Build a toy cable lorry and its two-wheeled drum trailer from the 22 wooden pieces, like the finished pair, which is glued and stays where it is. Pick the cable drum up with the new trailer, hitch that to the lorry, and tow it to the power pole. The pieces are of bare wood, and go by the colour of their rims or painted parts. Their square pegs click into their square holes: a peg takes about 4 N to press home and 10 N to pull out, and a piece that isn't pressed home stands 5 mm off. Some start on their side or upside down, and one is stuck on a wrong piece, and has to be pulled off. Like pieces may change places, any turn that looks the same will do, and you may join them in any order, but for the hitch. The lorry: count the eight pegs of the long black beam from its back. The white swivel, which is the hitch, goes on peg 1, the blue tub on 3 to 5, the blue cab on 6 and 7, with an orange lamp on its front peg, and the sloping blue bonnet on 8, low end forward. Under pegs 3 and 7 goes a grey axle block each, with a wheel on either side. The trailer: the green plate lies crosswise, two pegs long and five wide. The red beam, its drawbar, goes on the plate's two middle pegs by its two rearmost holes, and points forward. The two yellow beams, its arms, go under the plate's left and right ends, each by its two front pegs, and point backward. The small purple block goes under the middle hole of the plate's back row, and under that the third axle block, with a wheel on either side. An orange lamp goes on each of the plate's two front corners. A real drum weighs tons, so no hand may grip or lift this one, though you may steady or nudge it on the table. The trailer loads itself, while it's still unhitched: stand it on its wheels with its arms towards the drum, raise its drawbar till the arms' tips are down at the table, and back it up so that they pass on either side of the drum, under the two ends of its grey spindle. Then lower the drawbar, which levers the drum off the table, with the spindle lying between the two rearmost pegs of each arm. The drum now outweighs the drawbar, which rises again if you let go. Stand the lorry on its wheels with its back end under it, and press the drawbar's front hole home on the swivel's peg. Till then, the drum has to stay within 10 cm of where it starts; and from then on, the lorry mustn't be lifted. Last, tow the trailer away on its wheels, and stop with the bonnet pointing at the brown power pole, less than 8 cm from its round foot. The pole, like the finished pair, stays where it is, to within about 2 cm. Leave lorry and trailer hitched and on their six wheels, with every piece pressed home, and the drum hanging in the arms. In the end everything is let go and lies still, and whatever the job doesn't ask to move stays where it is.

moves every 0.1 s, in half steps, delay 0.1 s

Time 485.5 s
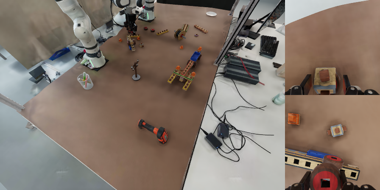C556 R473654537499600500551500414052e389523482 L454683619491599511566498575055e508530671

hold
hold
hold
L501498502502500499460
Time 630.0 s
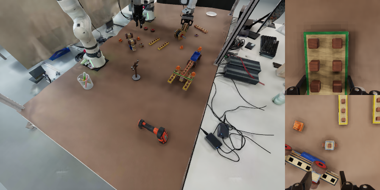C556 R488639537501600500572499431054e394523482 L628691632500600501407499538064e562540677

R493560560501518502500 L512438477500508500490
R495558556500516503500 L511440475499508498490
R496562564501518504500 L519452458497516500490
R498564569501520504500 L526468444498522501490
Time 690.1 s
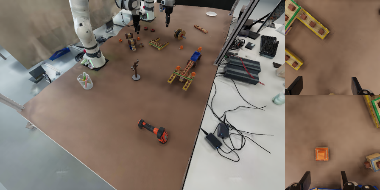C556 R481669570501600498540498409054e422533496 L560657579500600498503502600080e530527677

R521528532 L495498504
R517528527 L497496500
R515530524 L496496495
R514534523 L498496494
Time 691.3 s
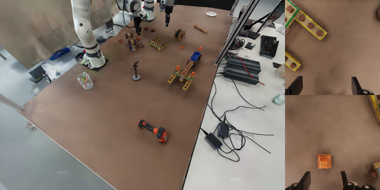C556 R483674573501600499540498408054e426536498 L559656580499600500503500600080e530527678

R506512513 L500504497
R504506507 L500504497
hold
hold
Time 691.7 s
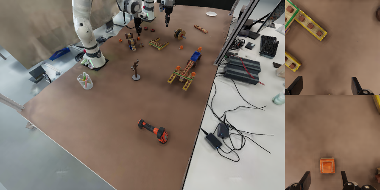C556 R484676575500600500540500408054e428537499 L559657580499600500503500600080e530527677

R500496497
R497496497
R497496497
R497496497
R499496496
R499496496
R499496496
R499496496
R499496496
R499498496
R496498495
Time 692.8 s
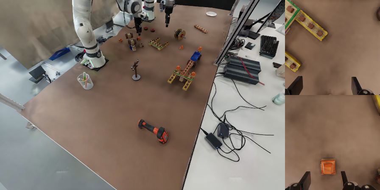C556 R485676575501600500540500408054e428537499 L559657580499600500503500600080e531528677

R496500495
R496500495
R496502495
R496500495
R497500497
hold
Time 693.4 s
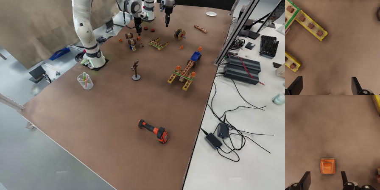C556 R484676575501600500540500408054e428537499 L559657580499600500503500600080e531528677

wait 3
R500514500
R499528498500500503500
R500540500
R501550504
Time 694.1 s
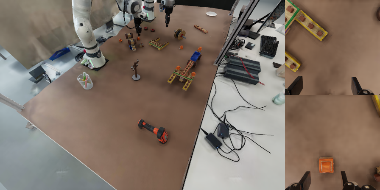C556 R484677573500600500540499408054e428537499 L559657580499600500503500600080e531528677

R501554510
R503554516
R504544517
R505538519
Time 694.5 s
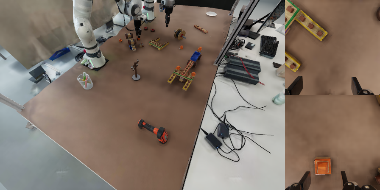C556 R483682572499600498540499408054e430539500 L559657580499600500503500600080e531528677

R507534518
R508530519
R508530519
R508530519
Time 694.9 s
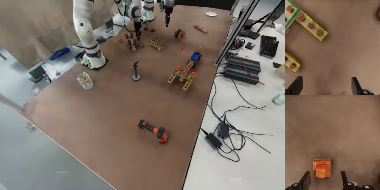C556 R483685572499600498540499408054e432541501 L559657580499600500503500600080e531528677

R508530519
R510530518
R511526519
R511522519
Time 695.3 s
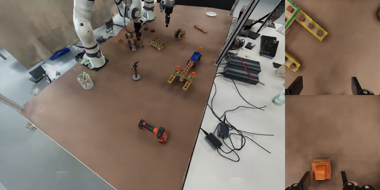C556 R483687572499600498540499408054e433541502 L559657580499600500503500600080e531528677

R510518521
R510516521
R511514522
R510514518
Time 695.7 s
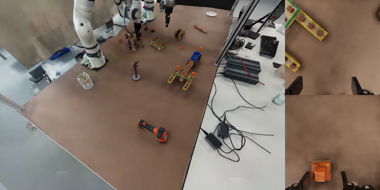C556 R483688572500600499540499408054e434542502 L559657580499600500503500600080e531528677

R509512514
R505508509
R503502503
hold
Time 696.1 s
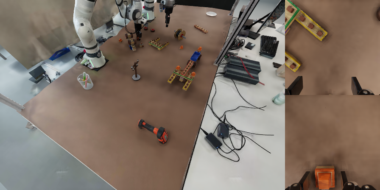C556 R484690574499600500540500408054e435544503 L559657580499600500503500600080e531528677

R499496498
R497494497
R497496497
R497496497
R497496497
R497496497
R497496497
R499496496
R499496496
R499496496
R496496495
R496498495
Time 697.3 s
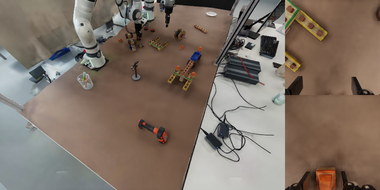C556 R485690575500600500540500408054e435544503 L559657580499600500503500600080e531528677

R496500495
R496500495
R497500497
hold
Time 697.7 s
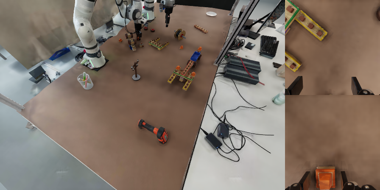C556 R484690575500600500540500408054e435544503 L559657580499600500503500600080e530528677

R499500498500500500460
R500500500500500500460
R500500500500500500460
R500500500500500500460
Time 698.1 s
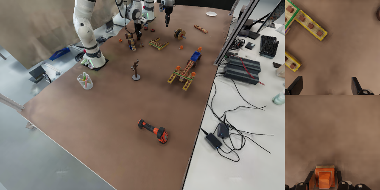C556 R484690574500600500540500408031e435544503 L559657580499600500503500600080e530527677

R500500500500500500469
R500500500500500500469
R500500500500500500469
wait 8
L510504487500504497474
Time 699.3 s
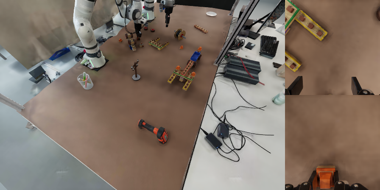C556 R484690574500600500540500408031e435544503 L559657580499600500503500600080e530528677

L519508473499506496474
L536516452498508494477
L548526429498510494486
L545528429499508496495
